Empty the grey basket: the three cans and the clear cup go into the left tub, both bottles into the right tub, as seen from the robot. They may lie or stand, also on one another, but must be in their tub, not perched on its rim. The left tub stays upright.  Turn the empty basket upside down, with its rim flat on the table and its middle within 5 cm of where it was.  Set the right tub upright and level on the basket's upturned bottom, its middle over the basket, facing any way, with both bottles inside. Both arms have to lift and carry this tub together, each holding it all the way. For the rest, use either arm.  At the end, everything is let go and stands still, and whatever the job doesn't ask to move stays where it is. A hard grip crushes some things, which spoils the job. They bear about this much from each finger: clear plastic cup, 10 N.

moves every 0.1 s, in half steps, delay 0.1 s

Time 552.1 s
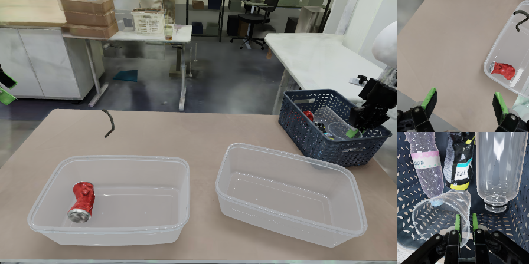C537 R629614398476597496596524516008e615502294 L402572371547587517548491413084e372517238

hold
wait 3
R500500500500500503500
R498498501500500506500
R496496501499500514500
R494494500497500518500
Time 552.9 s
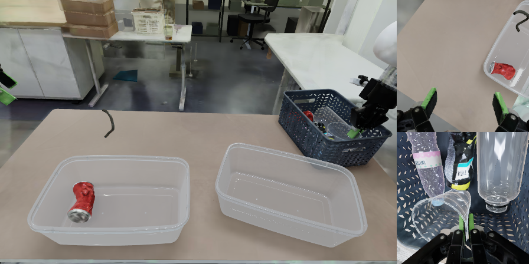C537 R629613397472596495595528516008e615502294 L402572371547587517548491413084e372517238

R497486500497500515500
R497478503499500508500
R494450502
R497428503
R500406503
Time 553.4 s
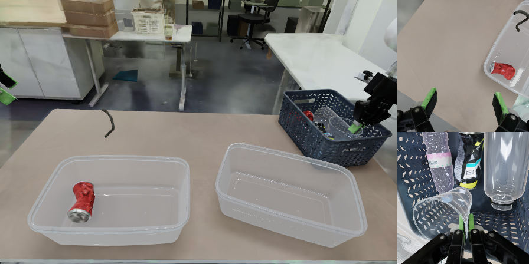C537 R628604398465593494592536516008e616503294 L402572371547587517548491413084e372517238

R498404504
R498406504
R500404506
R486416496500496500500
R471430491500492500500
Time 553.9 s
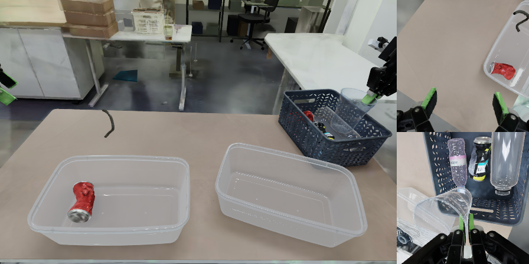C537 R626578399465593494592536518008e617501287 L402572371547587517548491413084e372517238

R438462474499486498500
R419482464500482497500
R398502456502478499500
R394508454503476497500
R392510451503476497500
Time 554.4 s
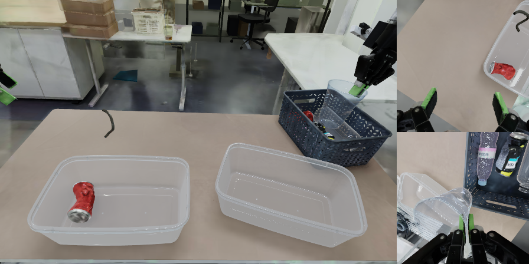C537 R606575390467594488588535534008e617501280 L402572371547587517548491413084e372517238

R390510452503476497500
R392508451503476500500
R396510453502476499500
R391510454502476499500
R390508452502476499500
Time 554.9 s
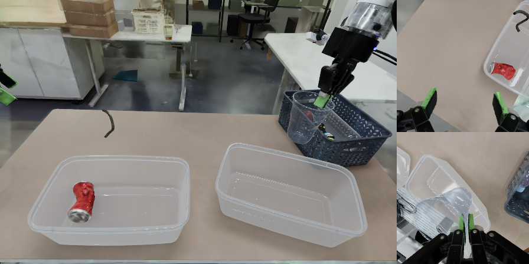C537 R574577376473595481576533556008e617500273 L402572371547587517548491413084e372517238

R390508452503476500500
R391506454503476500500
R391508454503476500500
R391508454502476499500
R390510455502476499500
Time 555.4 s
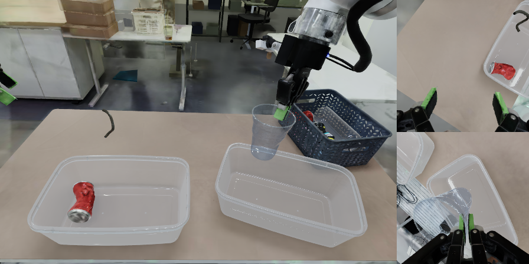C537 R548578365478595478563531571008e614500273 L402572371547587517548491413084e372517238

R388508456502476499500
R390506458502476499500
R391506456502474499500
R390506458502474499500
R388506456502476499500
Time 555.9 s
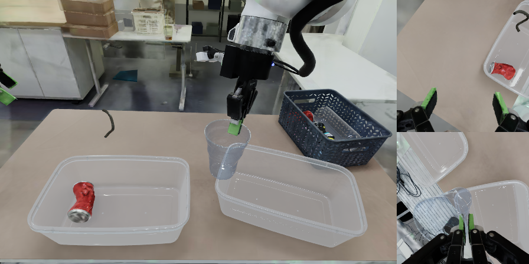C537 R519581353486596474544529585008e606500279 L402572371547587517548491413084e372517238

R388506456502476499500
R388506456502476499500
R402506463502478499500
R414504468502480499500
R445502479500488500500
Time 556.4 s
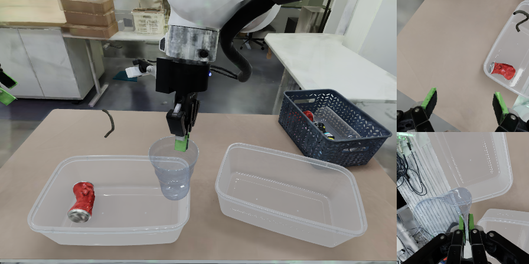C537 R493583341493596473526528593008e594502287 L402572371547587517548491413084e372517238

R463500487500492500500
R489498499
R496498498
hold
hold
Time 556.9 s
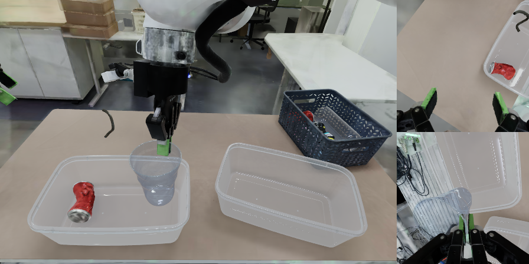C537 R488583340494596473522528593008e590503290 L402572371547587517548491413084e372517238

hold
R503510500
R503522500
R500550500
R498570501
R497586500
R497588500
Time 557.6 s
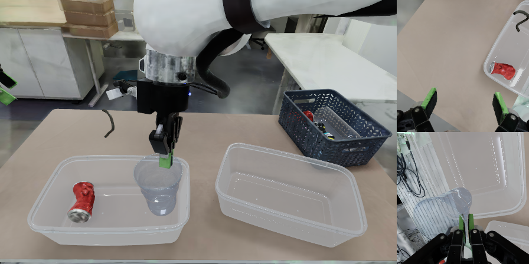C537 R489598340494596473523528593008e588504291 L402572371547587517548491413084e372517238

R499580498
R497572500
R497552500
R497536500
R497520500
